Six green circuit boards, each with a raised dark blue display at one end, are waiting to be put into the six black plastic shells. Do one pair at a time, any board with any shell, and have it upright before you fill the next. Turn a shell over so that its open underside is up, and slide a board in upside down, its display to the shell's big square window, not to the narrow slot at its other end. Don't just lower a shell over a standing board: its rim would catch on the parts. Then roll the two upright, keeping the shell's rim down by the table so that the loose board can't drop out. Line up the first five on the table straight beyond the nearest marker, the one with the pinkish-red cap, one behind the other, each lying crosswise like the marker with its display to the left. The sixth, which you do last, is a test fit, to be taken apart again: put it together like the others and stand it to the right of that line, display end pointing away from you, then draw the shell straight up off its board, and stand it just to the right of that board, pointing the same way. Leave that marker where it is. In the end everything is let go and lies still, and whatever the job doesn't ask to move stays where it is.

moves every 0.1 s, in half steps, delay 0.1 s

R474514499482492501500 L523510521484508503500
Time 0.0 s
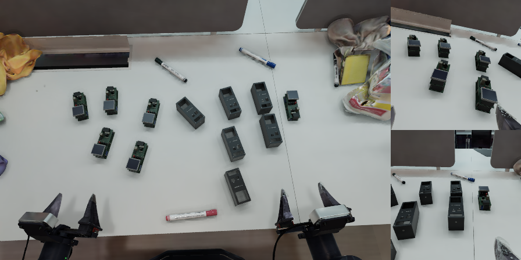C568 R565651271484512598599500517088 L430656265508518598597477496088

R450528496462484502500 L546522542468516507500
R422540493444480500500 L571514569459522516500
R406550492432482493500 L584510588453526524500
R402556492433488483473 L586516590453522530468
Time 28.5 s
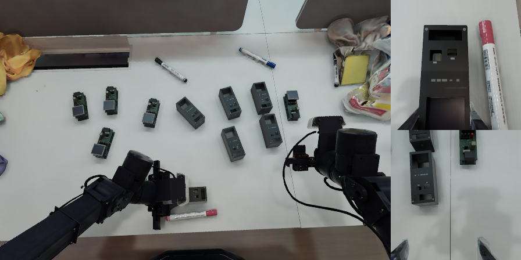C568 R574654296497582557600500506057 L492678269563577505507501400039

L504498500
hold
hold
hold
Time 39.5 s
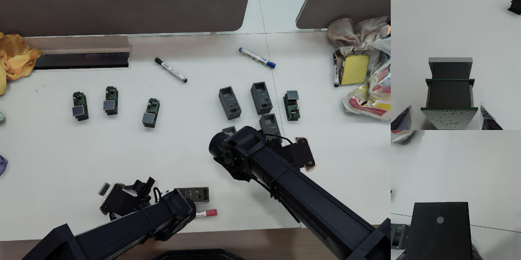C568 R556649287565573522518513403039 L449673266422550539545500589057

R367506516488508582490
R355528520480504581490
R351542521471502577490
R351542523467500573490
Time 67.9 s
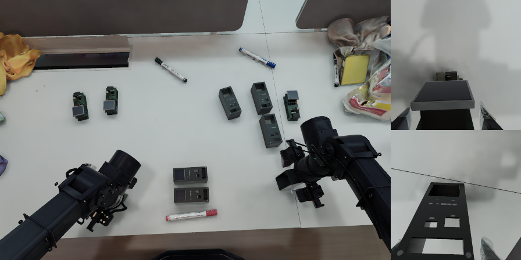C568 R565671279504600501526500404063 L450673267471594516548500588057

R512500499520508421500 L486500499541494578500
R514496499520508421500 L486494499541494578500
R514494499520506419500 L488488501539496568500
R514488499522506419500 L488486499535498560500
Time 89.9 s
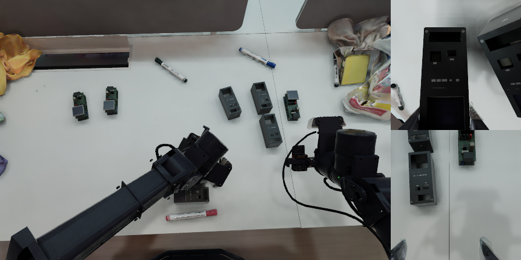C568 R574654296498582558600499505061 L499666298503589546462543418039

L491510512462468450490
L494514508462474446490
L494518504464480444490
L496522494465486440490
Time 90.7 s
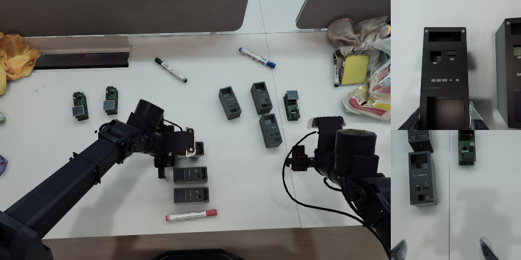C568 R574654296498582558600499505061 L488675301551585514508512401039

L519518477478508463490
L519508483487508477490
L514498493495506486490
L514496493498506492490
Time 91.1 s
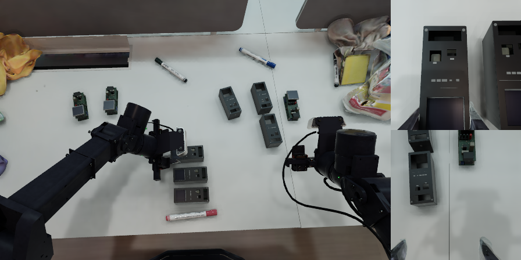C568 R574654296498582558600499505061 L489678298562579506507502400039

L514496493498504492490
L514496495498504492490
L514496495498504492490
L514496495498504492490
L508496496
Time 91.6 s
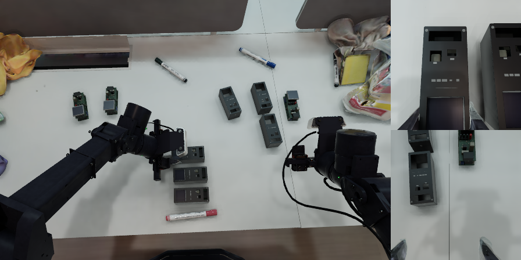C568 R574654296498582558600499505061 L490678298564577504506501400039

L504496500
hold
hold
hold
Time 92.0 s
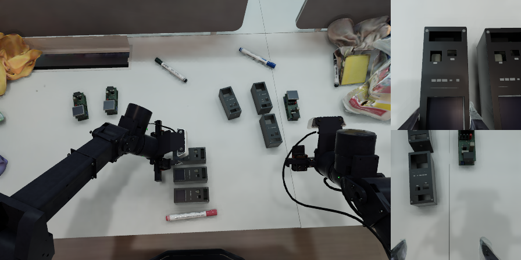C568 R574654296498582558600499505061 L491678297564576504506500400039

hold
R485518519502496500500 L498500502500500502508
R468538539506490502500 L498500504500500504500
R455556560510488502500 L498502504500500504514
R447558572514486503500 L496502502502500504507
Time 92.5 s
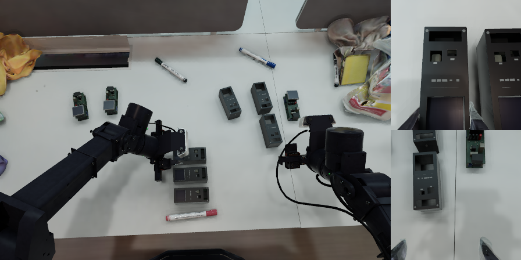C568 R569661301494581559599499510061 L491678298564576503505500400044

R453546564514490503500 L494478502
R466530551514492503500 L494454502
R483512531510498500500 L475448517500482508500
R493500514 L455456528497466512500
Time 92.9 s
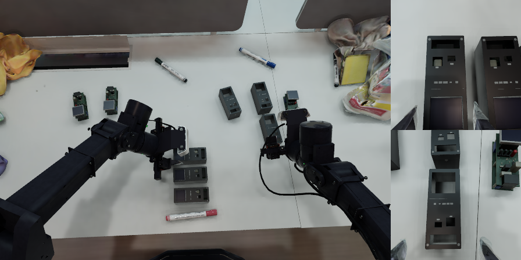C568 R562669310490577563599500516061 L491671298564577505506501400047

R500496504 L420480551493440518500
R502496504 L395492569493422522500
R502496504 L386500577495412518500
R502496504 L386502577499410514500
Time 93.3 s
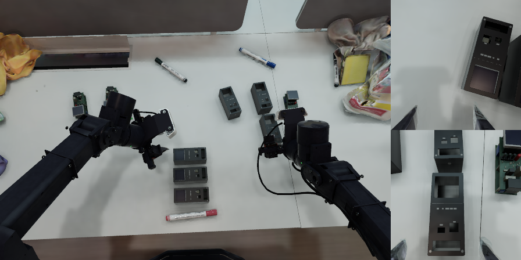C568 R561669311490577563599499516061 L475669309549583525547499412047

L390498577502408510509
L388494579506408506509
L388494577510408502506
L386494577512406501500
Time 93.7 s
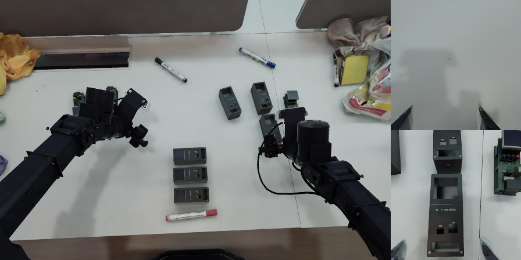C568 R562669311490576564599499516061 L456670322526584548586502449055

L391492573516410497500
L393492571518414495500
L413488558518430495500
L430488545516446497500
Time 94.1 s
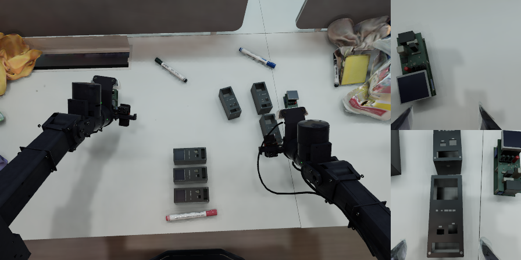C568 R562668311490576564599499516061 L439670333501579561600501497055

L459490526510468498500
L473492513506482500500
L484492507504490502500
L484492505504494504500
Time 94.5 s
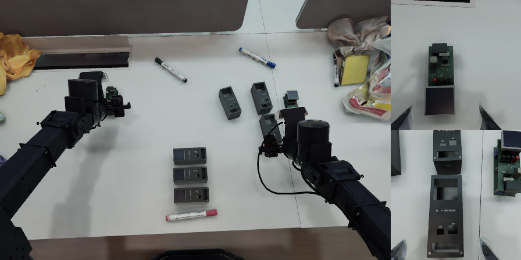C568 R562668311490576564599499516061 L435669336496577563600498508055

L486494505504494506500
L486494505504494504500
L488496503502494504500
L492496502
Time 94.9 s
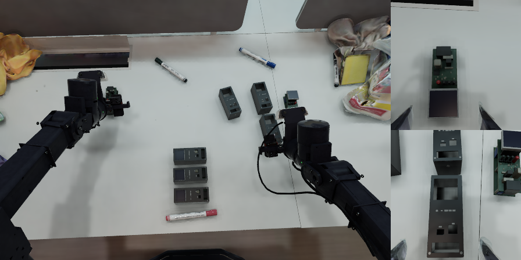C568 R562668311490576564599499516061 L434669337494576564599499510055

L496498500
hold
hold
hold
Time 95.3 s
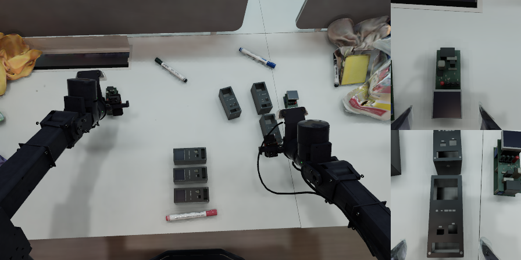C568 R562668311490576564599499516061 L433668337493576564599500511055

R500518504 L500518506
R498536510 L500538510498502500500
R498550510 L499554514
R497550512 L499556514
R498538510 L501544512
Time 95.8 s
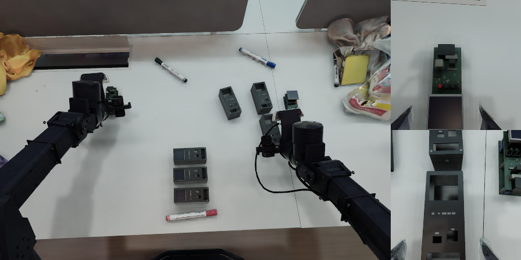C568 R561677313490577564599499516061 L433677339493577564599500511055

R498526508 L502532510
R498514504500498502460 L502516506502502500460
R498508500500498502460 L502510502502502500460
R498504498500498500460 L502506500500502500460
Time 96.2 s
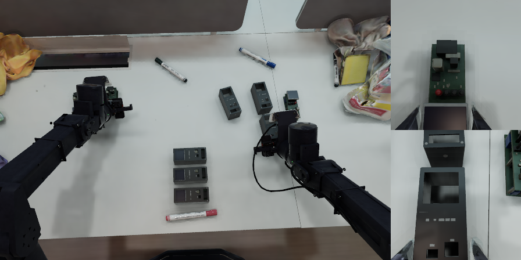C568 R561680315490576564599499516039 L433680340493576564599500512034

R498504498500498500461 L502506500500502500467
R498480492494500504461 L502480492496504504467
R499458488490502506461 L501456486490506510467
R499442466467510519490 L498440454471518529490
